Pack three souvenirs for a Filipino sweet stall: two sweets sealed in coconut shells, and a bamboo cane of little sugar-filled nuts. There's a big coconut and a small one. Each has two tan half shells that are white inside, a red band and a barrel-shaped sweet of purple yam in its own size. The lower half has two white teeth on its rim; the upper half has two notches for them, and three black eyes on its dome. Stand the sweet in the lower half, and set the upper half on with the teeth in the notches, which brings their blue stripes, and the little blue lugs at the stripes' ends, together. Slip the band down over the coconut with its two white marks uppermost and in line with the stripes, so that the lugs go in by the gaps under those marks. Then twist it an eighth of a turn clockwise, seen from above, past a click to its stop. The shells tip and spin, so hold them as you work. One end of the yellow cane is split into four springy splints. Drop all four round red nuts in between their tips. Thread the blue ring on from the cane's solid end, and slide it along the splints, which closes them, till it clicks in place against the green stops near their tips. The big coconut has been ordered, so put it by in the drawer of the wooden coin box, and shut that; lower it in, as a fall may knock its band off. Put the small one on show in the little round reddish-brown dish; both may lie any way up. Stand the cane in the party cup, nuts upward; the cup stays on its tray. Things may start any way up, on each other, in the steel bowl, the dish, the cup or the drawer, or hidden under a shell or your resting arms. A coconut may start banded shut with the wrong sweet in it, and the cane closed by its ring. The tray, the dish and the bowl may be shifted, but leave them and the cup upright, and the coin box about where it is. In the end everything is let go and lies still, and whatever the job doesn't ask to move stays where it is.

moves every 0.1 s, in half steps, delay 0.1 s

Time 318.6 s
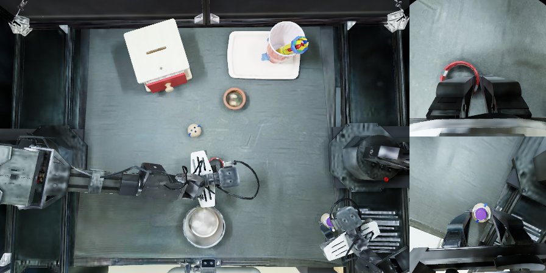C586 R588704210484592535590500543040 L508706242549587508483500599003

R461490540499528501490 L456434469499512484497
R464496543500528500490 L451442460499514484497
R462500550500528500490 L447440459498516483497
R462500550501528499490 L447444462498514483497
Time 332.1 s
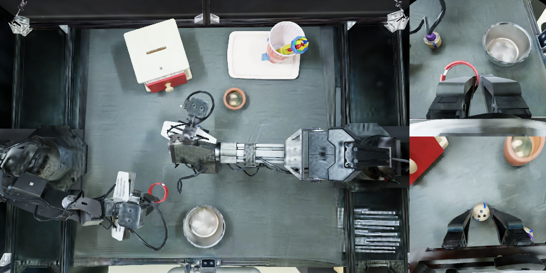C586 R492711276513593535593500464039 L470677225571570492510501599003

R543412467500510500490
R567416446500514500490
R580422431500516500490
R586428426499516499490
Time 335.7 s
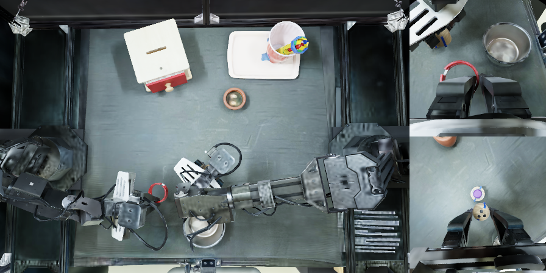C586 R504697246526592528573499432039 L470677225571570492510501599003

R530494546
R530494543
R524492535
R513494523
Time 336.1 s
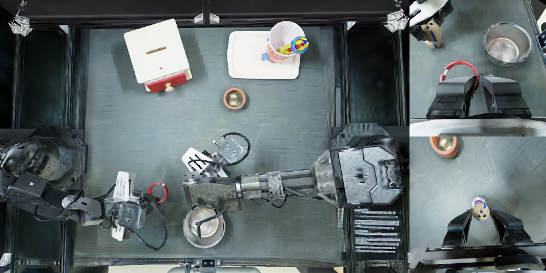C586 R508698251526592527573500431039 L470677225571570492510501599003

R508496517
R505504512
R504508510
R502510511
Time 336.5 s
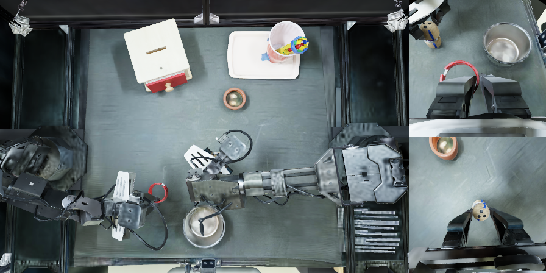C586 R509699252526593527573500432039 L470677225571570492510501599003

R501512513
R505516512
R505518512
R505518512
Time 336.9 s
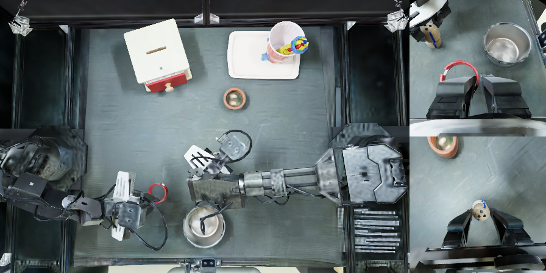C586 R509701252525593527573501432039 L470677225571570492510501599003

R505512512
R505510512
R506508513
R505506512
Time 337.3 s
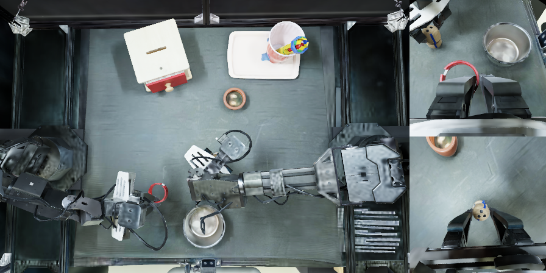C586 R509702252525593527573501432039 L470677225571570492510501599003

R505506512
R506506513
R505504509
R503502506
hold
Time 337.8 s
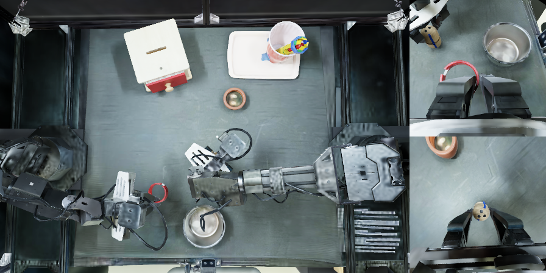C586 R509702253525593527573500431039 L470677225571570492510501599003

hold
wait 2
R500500500500502500524 L517498525499508490497
R501500499500502500524 L533494551495516480497
R501500499500500500520 L527496551494512484497
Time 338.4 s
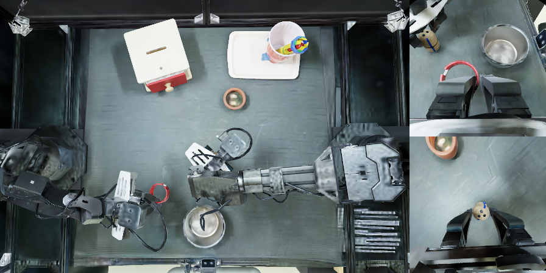C586 R509702254526593527572500431059 L472677227574566487517500598003

R499486499 L528494553496506477498
R499474496 L531492550502508469497
R504448496496498504500 L529494547505510469497
R500450494494498505500 L520500541508502476497
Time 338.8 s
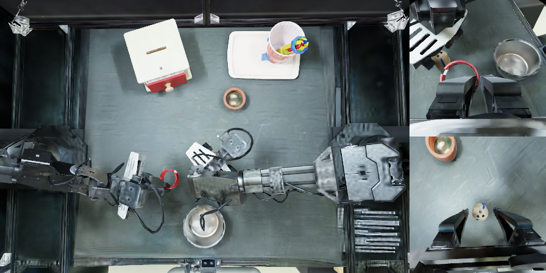C586 R511700253528592527572499431061 L478675237583554482524495597003

R507432496492498509500 L519502539511498474497
R509448498493500507500 L515502529505494482497
R530448503487500509500 L516502536507492483497
R551450509481498512500 L516502536511494482497
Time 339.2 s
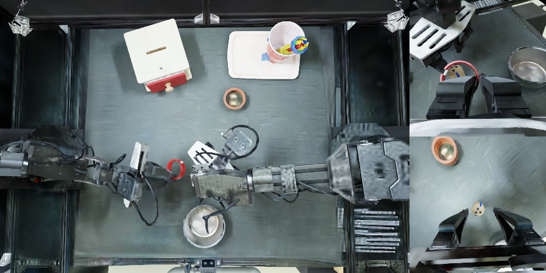C586 R513693253525594523573498431061 L481674241589543485524485596003

R559446512476498516500 L518502538515494481497
R556440517471498518500 L519500542521492479497
R553438520466496519500 L520502544527490476497
R532456515475498514500 L511504533518492484497
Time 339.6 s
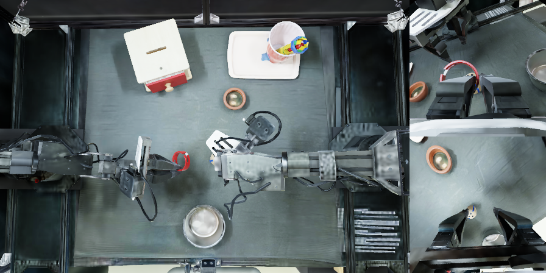C586 R523683257516598507575492434061 L485674247594532492519468593003

R513458518475498514500 L512502535519488486497
R502454520468496515500 L515504540528486486497
R496444528462496521500 L516502542534484483497
R491440538461500522500 L516500539534484483497
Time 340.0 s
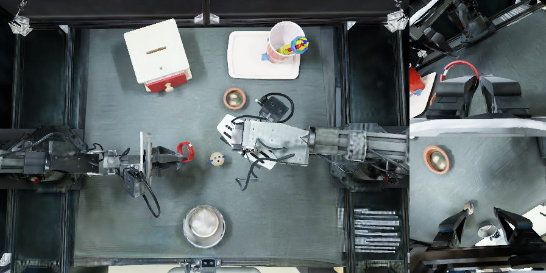C586 R526676261508599488577486437061 L489674254597523503509450586003

R482438534459498523500 L518498535535484485497
R480434531459498523500 L518496535536484486497
R480432531460496525500 L519492534538482488498
R480436534459496523500 L519490534536480489497
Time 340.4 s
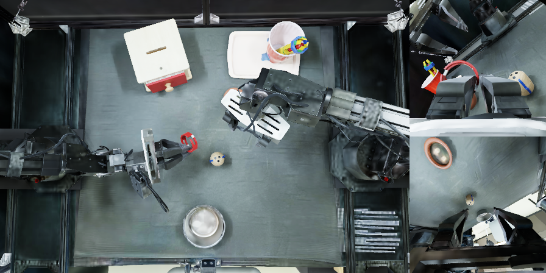C586 R525666268497593464579481442061 L492674260598513516498430572003

R467446535461496522500 L518490529536480489497
R457454536461498522500 L517490528536480492497
R439470533464496519500 L516490526533480492497
R424482535466496519500 L514492525532480493497
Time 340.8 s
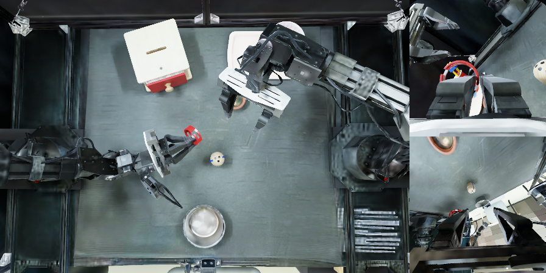C586 R519659275488582443582476448061 L495673265595504530488416552003

R433488527474496516500 L510492518523484493497
R436492525481498514500 L509490516519486494498
R438494521482498513500 L506492513516486497497
R441496518484498512500 L507492510514488498497
